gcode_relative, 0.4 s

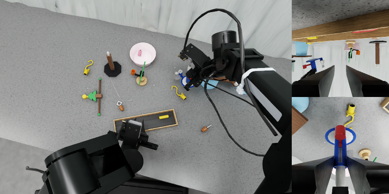R 470 -123 146, 30 34 -89, -77 64 -1, 22. L 288 43 88, 92 -16 -35, 17 99 -1, 24. Camera 133 12 743, 36 2 -93, 11 -99 2

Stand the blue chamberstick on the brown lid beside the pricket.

T1 G91 G1 X35.4 Y-81.1 Z11.7 A4.7 B-5.3 C-33.0 S3.9
T2 G91 G1 X0.0 Y0.0 Z0.0 A0.0 B0.0 C0.0 S23.2
